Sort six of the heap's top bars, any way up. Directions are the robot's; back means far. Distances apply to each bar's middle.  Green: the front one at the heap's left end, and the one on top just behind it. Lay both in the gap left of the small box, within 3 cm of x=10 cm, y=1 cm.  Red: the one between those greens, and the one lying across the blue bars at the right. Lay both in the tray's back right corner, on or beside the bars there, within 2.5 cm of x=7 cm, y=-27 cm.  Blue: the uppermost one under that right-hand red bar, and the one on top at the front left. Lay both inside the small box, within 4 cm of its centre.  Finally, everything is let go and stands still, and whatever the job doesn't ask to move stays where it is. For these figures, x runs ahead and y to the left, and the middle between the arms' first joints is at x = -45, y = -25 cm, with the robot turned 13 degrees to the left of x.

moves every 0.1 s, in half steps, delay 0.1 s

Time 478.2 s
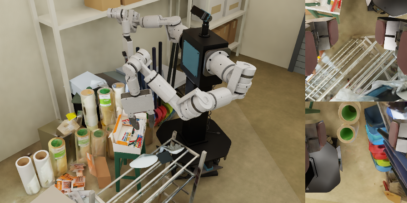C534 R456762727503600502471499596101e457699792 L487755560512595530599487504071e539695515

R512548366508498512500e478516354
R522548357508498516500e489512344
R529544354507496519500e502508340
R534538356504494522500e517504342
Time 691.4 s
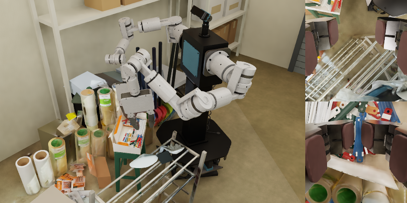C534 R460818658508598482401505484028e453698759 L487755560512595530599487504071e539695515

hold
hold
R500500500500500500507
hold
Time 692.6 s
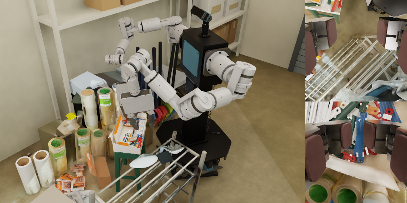C534 R461818658509598481402506483030e453698759 L487755560512595530599487504072e539695515

R500506500
R500506500
R500506500500498500505
R501506502
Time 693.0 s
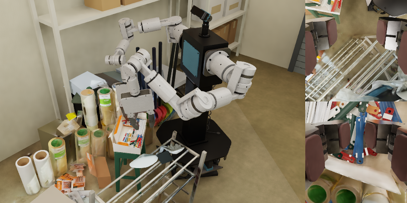C534 R461820658509598481402506483028e453699759 L487755560512595530599487504070e539695515

R500504500500498500506
R500504500
R500504500
R500504500500500500506
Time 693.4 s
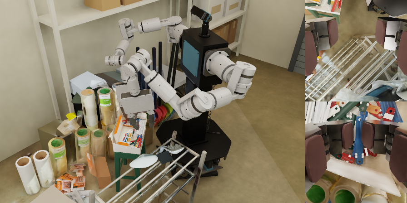C534 R461820658509598481402506482028e453700758 L487755560512595530599487504070e539695515

R500506500
R502506499
R500506500500500500506
R500504500
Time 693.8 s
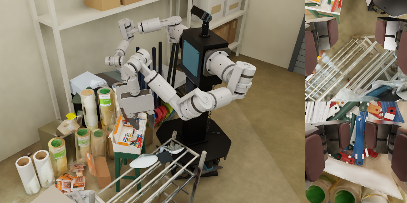C534 R461822658509598481402506482033e453700758 L487755560512595530599487504071e539695515

R500504500
R500502500500500500507
hold
hold
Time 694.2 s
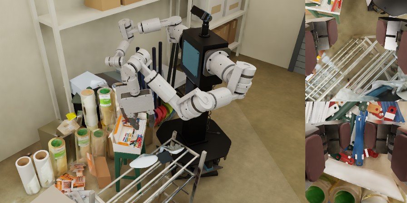C534 R461822658509598481402506482027e453701758 L487755560512595530599487504072e539695515

R500500500500500500508
hold
hold
R500500500500500500507
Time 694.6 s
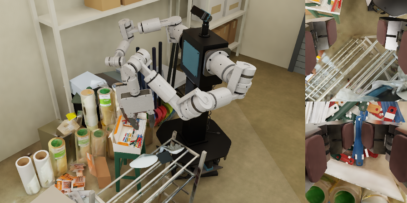C534 R461822658509598481402506482028e453701758 L487755560512595530599487504073e539695515

hold
hold
R500500500500500500507
hold
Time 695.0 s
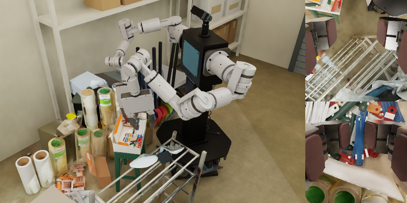C534 R461822658509598481402506482031e453701758 L487755560512595530599487504073e539695515

hold
R500502500500500500507
hold
hold
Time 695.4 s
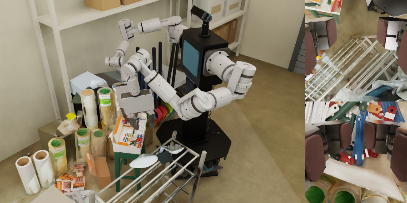C534 R461822658509598481402506482027e453701758 L487755560512595530599487504072e539695515

R500500500500500500507
hold
hold
R500500500500500500506
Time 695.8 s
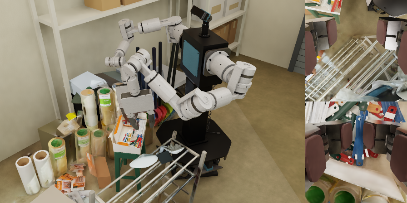C534 R461822658509598482402506482030e453701758 L487755560512595530599487504070e539695515

hold
hold
R500500500500500500506
hold
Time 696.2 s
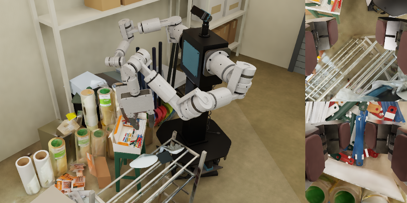C534 R461822658509598482402506482030e453701758 L487755560512595530599487504069e539695515

hold
R500500500500500500506
hold
hold
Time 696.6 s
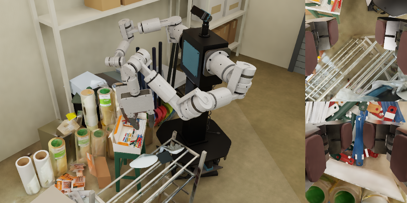C534 R461822658509598482402506482027e453701758 L487755560512595530599487504071e539695515

R500500500500500500506
hold
hold
R500500500500500500505
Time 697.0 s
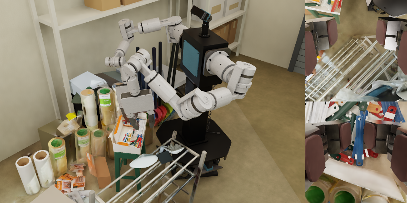C534 R461822658509598482402506482031e453701758 L487755560512595530599487504072e539695515

hold
R500500500500500500506
hold
hold
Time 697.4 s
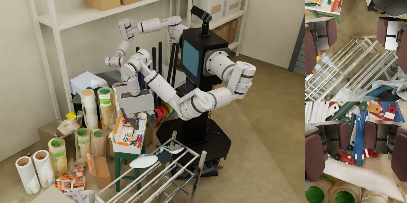C534 R461822658509598482402506482028e453701758 L487755560512595530599487504073e539695515

R500500500500500500505
hold
hold
R500500500500500500506
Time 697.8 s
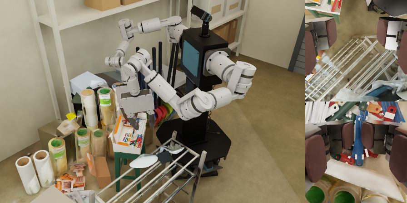C534 R461822658509598482402506482028e453701758 L487755560512595530599487504072e539695515

hold
hold
R500500500500500500507
hold
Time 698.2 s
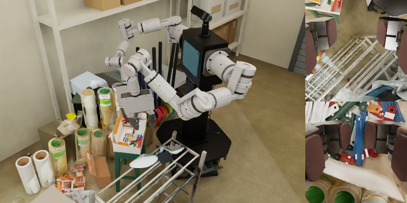C534 R461822658509598482402506482032e453701758 L487755560512595530599487504070e539695515

hold
R500500500500500500505
hold
hold
